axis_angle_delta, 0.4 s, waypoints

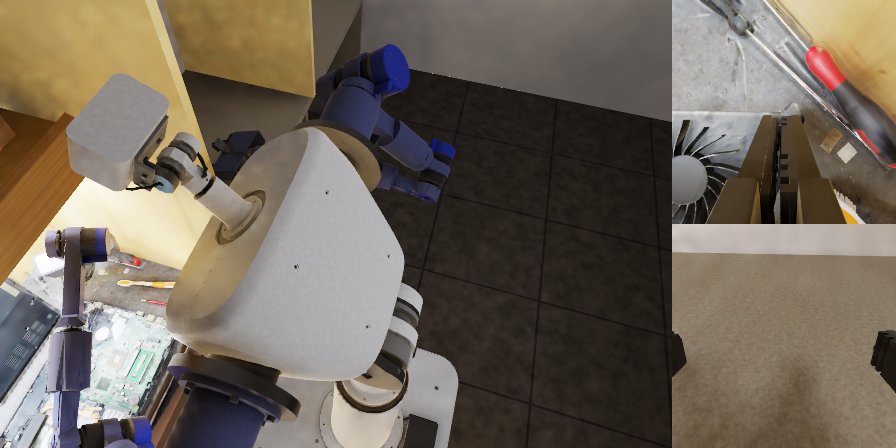R 444 -441 65, 93 -2 -37, -1 -100 2, 82. L 561 -48 84, 38 -28 -88, -68 -73 -5, 2. Camera -162 294 1058, 17 -53 -83, -95 -30 0

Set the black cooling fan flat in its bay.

right position: 0.0 0.0 0.0; rotation: -0.87 -0.49 0.01 0.1
left position: -3.6 4.0 -2.7; rotation: 0.07 0.06 1.00 21.6; gripper: 0.0
